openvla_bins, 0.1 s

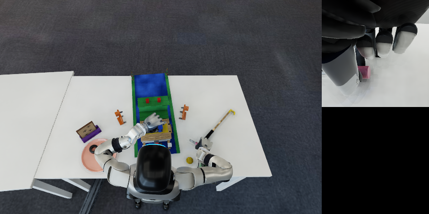R 223 222 1163, -23 39 89, -53 72 -45, 14, tips -10 -84 122, -12 -111 122, -1 -83 78, 13 -85 73, 29 -88 66. L -4 102 1028, 46 44 77, 69 -72 -1, 29, tips 20 69 134, 19 111 132, 19 80 82, 32 83 74, 44 86 63. Camera 1119, 2 -51 -86

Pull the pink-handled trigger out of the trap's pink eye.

127 128 128 128 127 128 0 128 128 128 128 128 128 128 128 128 128 128 128 128 128 128 126 134 134 144 109 136 99 128 128 128 128 128 128 128 128 128 128 128 128 128 128 128
